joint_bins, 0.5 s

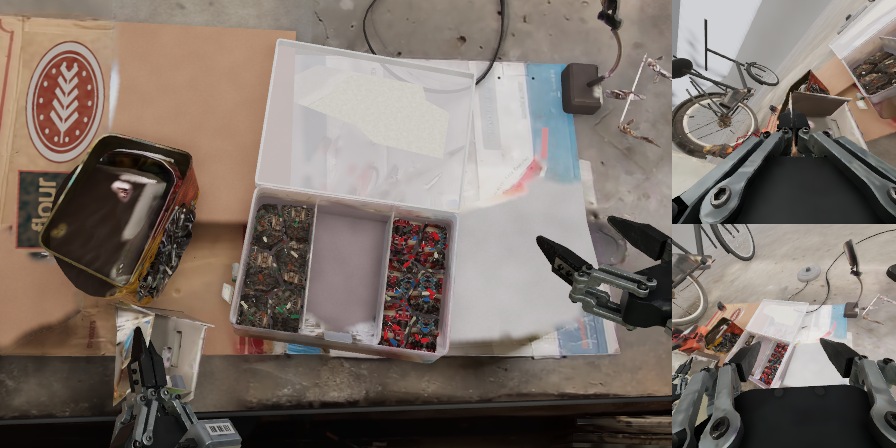R joints -65 20 6 108 79 -17 2, 503 -262 225, 70 41 -59, 32 -91 -26, 83. L joints 77 -76 13 -86 21 20 -58, 427 128 127, 97 24 -8, 10 -67 -74, 2. Camera 292 2 849, 33 -8 -94, -1 -100 8

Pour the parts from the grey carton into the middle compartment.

128 128 128 128 128 128 128 206 135 140 117 112 80 95 139 0
